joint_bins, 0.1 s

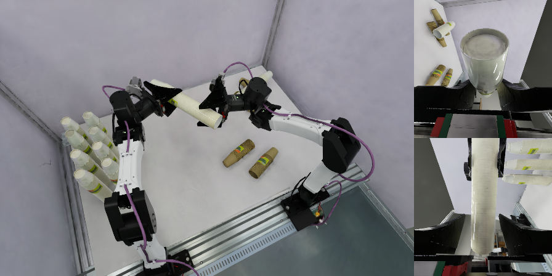R joints 23 91 67 35 -52 100, 329 3 379, 26 96 11, 1 11 -99, 85. L joints -14 106 92 13 56 -87, 434 42 379, 35 -94 0, -3 -1 100, 45. Camera -98 181 1002, 47 -22 -86, -43 -90 0

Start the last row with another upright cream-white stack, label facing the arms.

126 127 127 129 125 129 255 129 127 126 131 131 127 96
